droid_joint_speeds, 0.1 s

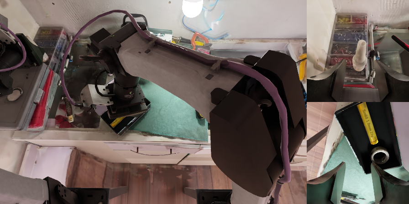R joints 45 117 97 -66 -18 -67, 262 61 89, -17 25 -95, 92 39 -6, 46. L joints 30 104 54 32 29 8, 462 409 129, 96 0 -28, 0 -100 2, 51. Camera 59 -13 567, 43 2 -90, 1 -100 -2

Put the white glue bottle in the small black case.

[-0.18, -0.26, -0.38, 0.27, 0.08, 0.51, 0.47, 0.01, 0.00, 0.03, -0.08, 0.01, 0.00, 0.43]
